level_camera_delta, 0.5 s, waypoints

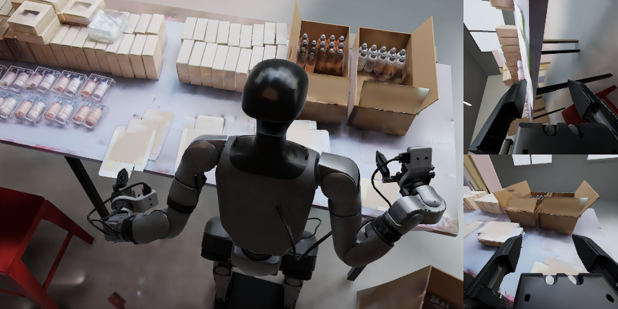R 399 870 571, -12 25 96, 99 3 12, 80. L -295 1052 597, -11 32 94, 5 95 -32, 64. Camera 1034, 0 84 55, 100 0 0

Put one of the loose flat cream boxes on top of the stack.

L498496501500500501499
